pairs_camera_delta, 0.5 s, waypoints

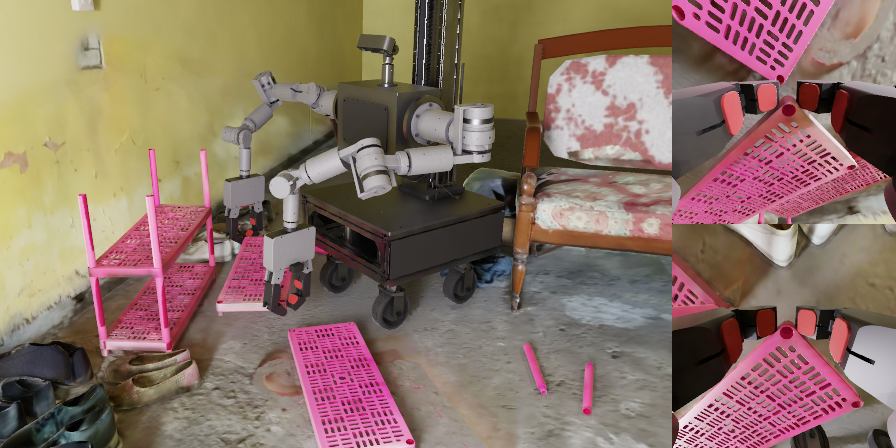R -390 78 2494, -7 93 35, 70 -21 68, 3. L -156 285 1922, -6 94 34, -74 19 -65, 2. Camera 1042, 0 -94 -34

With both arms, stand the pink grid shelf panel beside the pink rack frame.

R: position x=+7 y=-16 z=+81 rotation rx=+0.1 ry=+3.8 rz=+1.4 grip=-3 | L: position x=-47 y=-8 z=+67 rotation rx=+2.1 ry=+1.2 rz=+9.0 grip=-2
